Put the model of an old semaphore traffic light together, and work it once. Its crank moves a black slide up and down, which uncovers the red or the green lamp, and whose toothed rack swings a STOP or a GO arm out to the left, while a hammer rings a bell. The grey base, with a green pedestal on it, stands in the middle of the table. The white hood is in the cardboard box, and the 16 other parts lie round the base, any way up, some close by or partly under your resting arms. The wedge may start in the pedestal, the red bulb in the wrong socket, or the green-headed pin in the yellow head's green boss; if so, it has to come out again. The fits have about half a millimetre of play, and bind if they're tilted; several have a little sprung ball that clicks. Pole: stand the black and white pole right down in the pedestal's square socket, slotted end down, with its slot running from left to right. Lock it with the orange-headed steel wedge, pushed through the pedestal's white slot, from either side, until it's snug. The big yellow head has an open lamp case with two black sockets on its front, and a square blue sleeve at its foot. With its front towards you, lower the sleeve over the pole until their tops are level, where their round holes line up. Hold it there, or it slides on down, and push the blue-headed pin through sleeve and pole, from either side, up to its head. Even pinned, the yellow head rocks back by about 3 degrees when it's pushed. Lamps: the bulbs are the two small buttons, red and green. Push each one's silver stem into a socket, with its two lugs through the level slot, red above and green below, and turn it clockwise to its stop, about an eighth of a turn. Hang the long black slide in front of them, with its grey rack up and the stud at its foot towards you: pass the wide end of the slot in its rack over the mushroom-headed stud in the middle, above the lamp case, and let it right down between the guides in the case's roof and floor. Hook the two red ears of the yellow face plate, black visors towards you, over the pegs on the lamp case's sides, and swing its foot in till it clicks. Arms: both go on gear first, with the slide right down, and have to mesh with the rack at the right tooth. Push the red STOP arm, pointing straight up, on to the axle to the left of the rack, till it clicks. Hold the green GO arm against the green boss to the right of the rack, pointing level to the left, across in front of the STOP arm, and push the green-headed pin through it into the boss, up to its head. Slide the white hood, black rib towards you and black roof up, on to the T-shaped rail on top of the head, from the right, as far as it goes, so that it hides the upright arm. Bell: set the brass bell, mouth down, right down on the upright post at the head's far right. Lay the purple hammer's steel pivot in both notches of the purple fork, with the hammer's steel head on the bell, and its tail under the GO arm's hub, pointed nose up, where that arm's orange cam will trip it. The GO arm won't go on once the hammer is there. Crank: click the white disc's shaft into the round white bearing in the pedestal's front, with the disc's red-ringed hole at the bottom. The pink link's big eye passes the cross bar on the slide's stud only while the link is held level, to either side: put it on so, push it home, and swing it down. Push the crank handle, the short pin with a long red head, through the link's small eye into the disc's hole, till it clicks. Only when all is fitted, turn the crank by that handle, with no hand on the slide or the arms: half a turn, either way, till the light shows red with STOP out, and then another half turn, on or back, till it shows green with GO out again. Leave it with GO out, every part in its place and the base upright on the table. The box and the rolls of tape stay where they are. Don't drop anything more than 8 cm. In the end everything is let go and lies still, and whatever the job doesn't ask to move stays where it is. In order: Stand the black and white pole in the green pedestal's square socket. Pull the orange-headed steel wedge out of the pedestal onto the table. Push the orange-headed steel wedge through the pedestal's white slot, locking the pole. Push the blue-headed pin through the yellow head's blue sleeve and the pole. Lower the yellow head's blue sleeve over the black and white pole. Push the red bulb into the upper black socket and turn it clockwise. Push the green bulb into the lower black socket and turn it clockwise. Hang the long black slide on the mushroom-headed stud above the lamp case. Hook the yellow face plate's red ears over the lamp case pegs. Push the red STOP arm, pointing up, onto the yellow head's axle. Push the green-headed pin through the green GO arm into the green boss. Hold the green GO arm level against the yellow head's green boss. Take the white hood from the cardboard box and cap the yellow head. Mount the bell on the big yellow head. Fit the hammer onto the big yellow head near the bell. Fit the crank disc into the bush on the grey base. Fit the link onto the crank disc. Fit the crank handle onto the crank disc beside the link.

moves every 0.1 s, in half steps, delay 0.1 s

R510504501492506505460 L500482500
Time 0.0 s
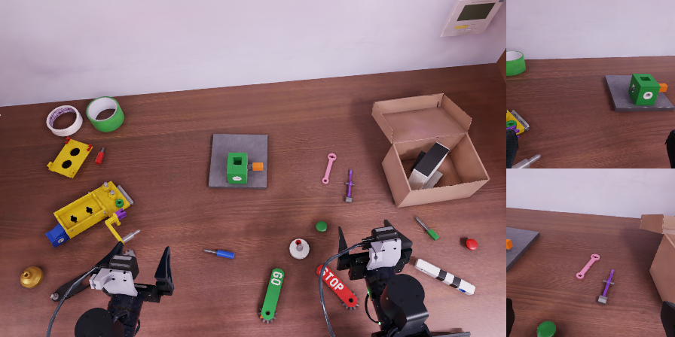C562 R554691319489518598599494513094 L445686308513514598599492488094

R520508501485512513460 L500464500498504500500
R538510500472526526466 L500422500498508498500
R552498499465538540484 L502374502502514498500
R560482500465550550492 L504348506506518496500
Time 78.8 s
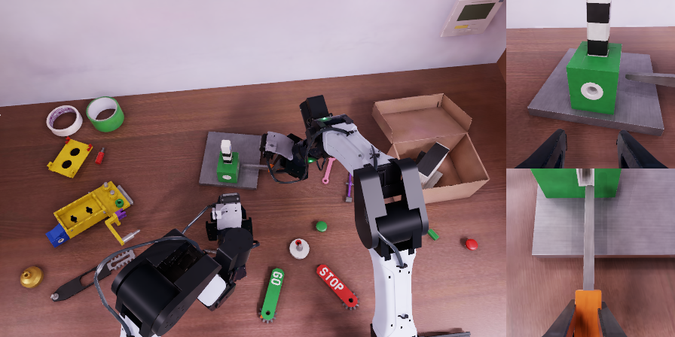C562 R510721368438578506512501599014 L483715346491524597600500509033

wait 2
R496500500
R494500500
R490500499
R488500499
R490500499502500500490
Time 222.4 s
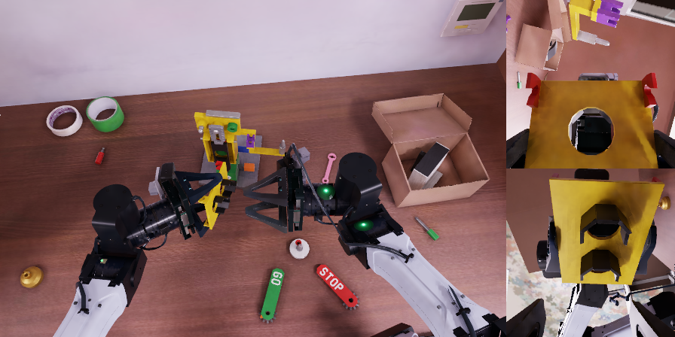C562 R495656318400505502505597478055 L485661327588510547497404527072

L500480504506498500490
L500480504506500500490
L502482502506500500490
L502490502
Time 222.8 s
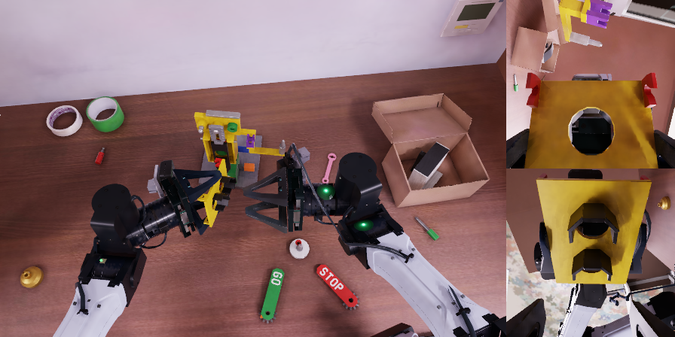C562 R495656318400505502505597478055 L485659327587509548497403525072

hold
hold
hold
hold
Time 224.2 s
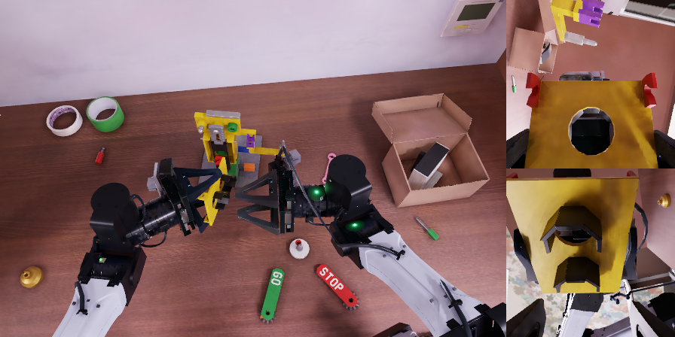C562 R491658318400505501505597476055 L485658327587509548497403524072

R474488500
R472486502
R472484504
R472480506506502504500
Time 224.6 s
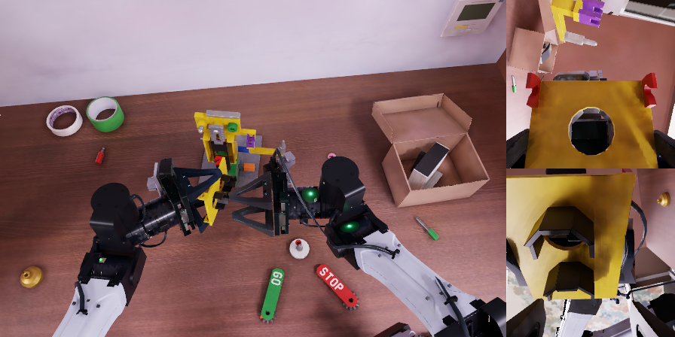C562 R488659317400506500506597475055 L485658327587509548497403524072

R474476506506502504500
R470476502506500502500 L500502496
R466478500 L502502492
R468476496506496504500 L507502490500508500490
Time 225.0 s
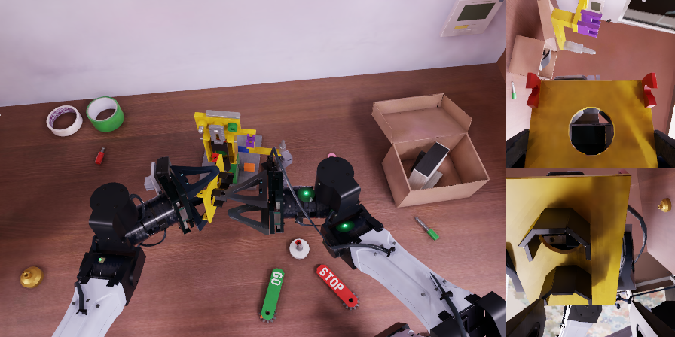C562 R486659319400506503505597476055 L483658329585509552496403524072

R472476492506494504500 L511502487500510498490
R477476491504494504500 L515502483500512498490
R477476489504494502500 L515502481500512498490
R477476489506492502500 L515502481500512498490
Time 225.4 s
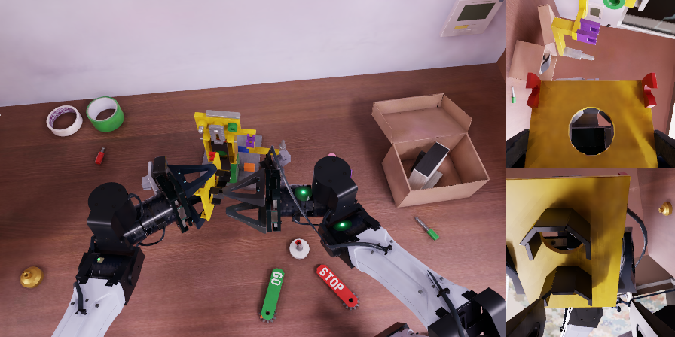C562 R486659319400506504504597476055 L483658330584509553496403523072

R477476489506492502500 L517502481500514498490
R477476487506492504500 L517502481500514498490
R477476487506492504500 L517502479500514498490
R479478487506492504500 L517502479500514498490
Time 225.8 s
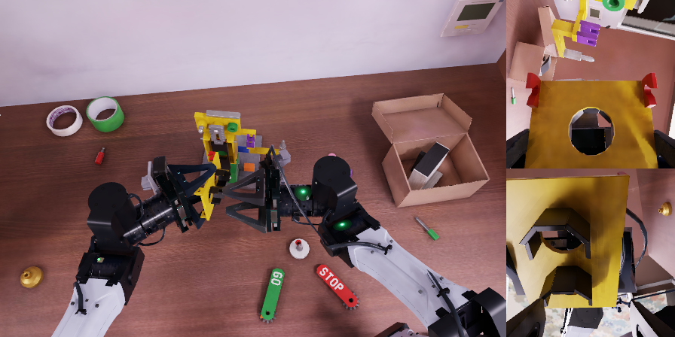C562 R486659320400506504505597475055 L483658330584509554496403523072

R479478487506492502500 L517502479500514498490
R479478487506492502500 L517502479498514498490
R485478489506494502500 L517502479498514498490
R491480491506494502500 L517502479500516498490
R500484494504496502500 L517502479500516498490
R508488496 L517502479500516498490
R520492499502500500500 L517502479498516498490
R528496500 L517502479498514498490
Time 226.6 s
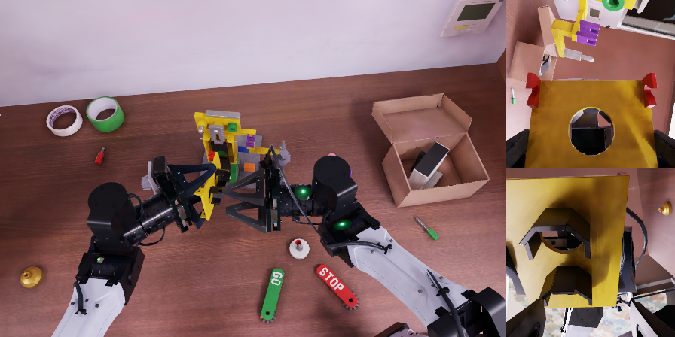C562 R486659319400506503505597475055 L483658329585509552496403523072

R524494499 L513502485500510498490
R524496495 L504504494
R527494492 L496506504
R529492492504500500500 L494510506496494502490
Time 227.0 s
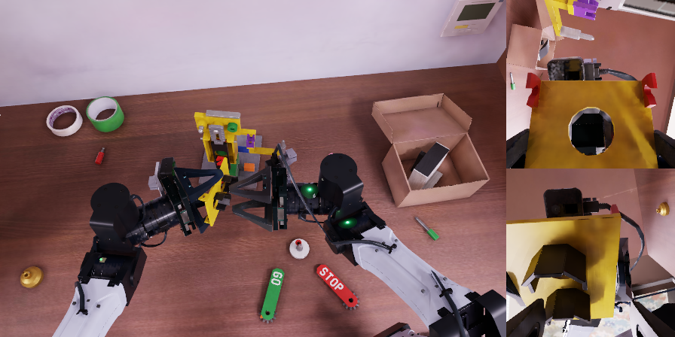C562 R490660321400506505505596473055 L486657326588508546497403522072

R525492489 L494510508496494502490
R519490489506498502500 L494508508496494502490
R519492489508498502500 L494508508
R521492489506498502500 L494506506
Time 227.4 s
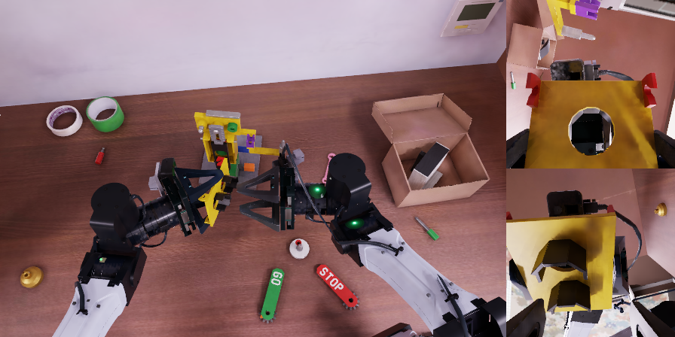C562 R492661321400507505505596472055 L486658327588508546497403523072

R523488489508498502500 L496504504
R517486489508498502500 L498504502
R511488489508496500500 L498502502
R507490488506496500500
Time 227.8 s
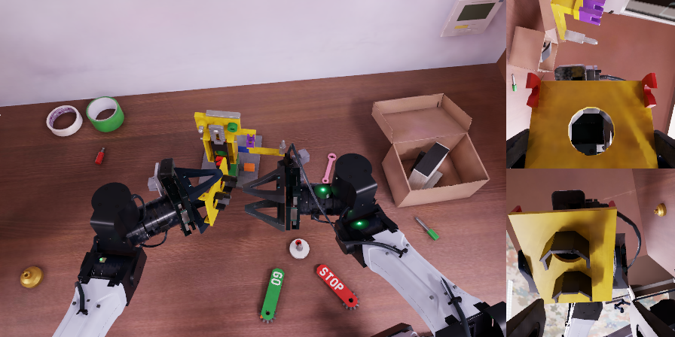C562 R494660321400507505505596472055 L486658327587509548497403524072

R507490490508498500500
R506486492510498503500
R506486492508498502500
R504490494506498502500
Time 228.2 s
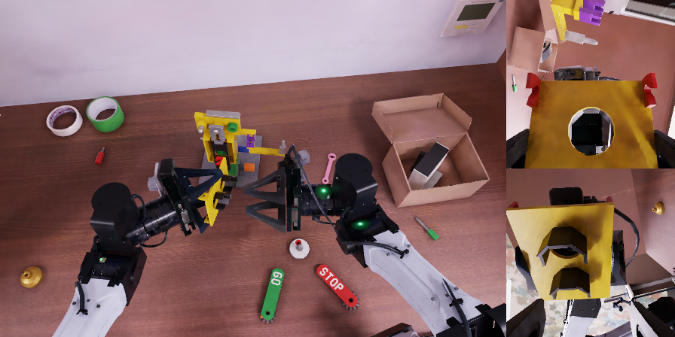C562 R495660320400507505505596474055 L485658327587509548497403524072

R502494496
hold
hold
hold
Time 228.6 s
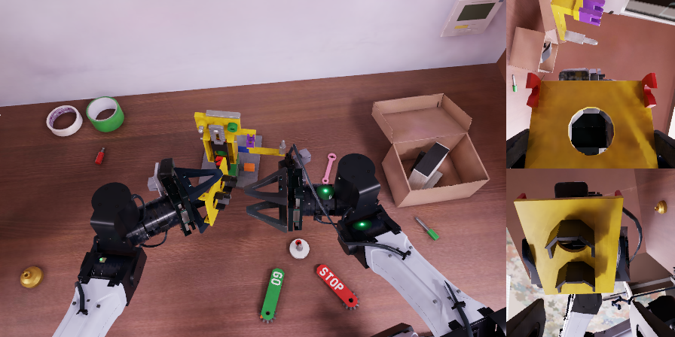C562 R495659320400506504505597475055 L485658327587509548497403524072

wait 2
R488496495502498500500
R475488490504496502500
R467482488506496504500
R461480488504494504500
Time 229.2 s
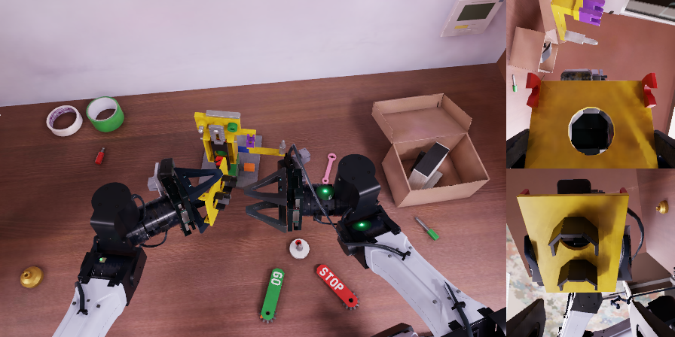C562 R494658318400504502504598479055 L485658327587509548497403524072

R470486496
R480492505
R485492509
R485492509
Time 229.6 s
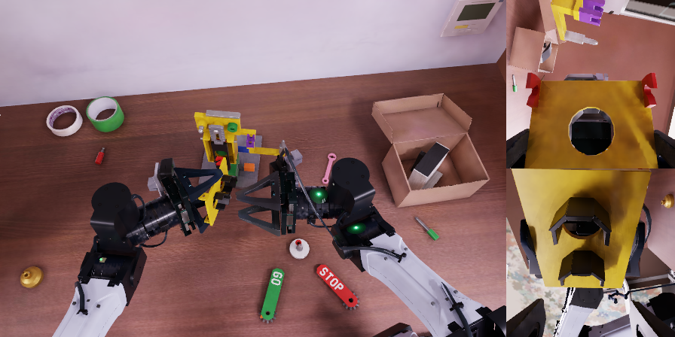C562 R492657316400503500503598480055 L485658327587509548497403524072

R481492509
R475492509
R471492510
R469490510
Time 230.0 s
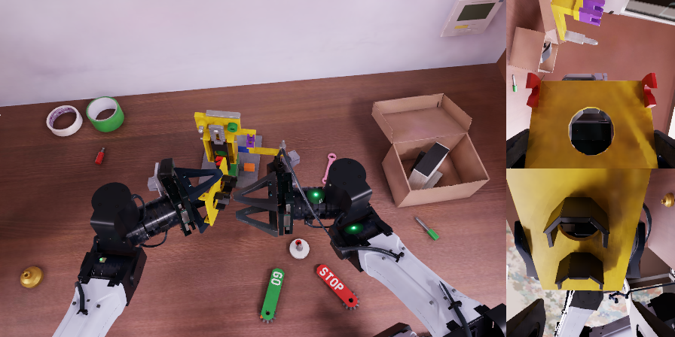C562 R490657316400504500504598479055 L485658327587509548497403524072

R475490511
R475490511
R475490512
R473490510
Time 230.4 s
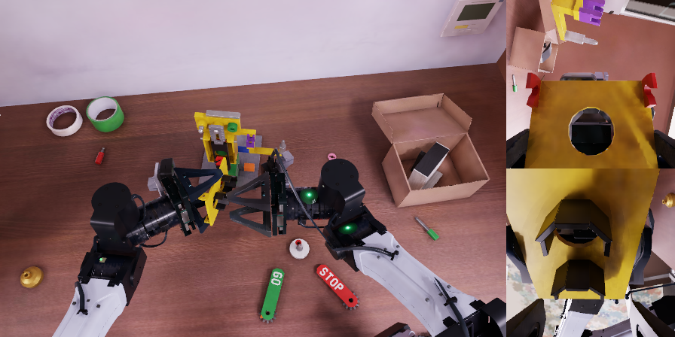C562 R487657316400504500504598479055 L485658327587509548497403524072

R473490510
R473490510
R479490511
R485492511
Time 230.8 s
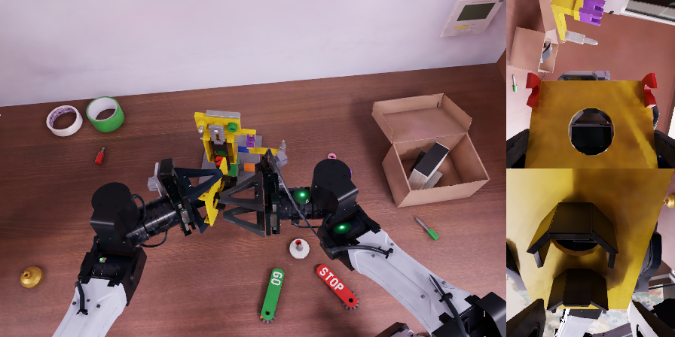C562 R484657316400504500504598479055 L486658327587509548497403524072

R489490511
R489490509
R489490509
R489492509
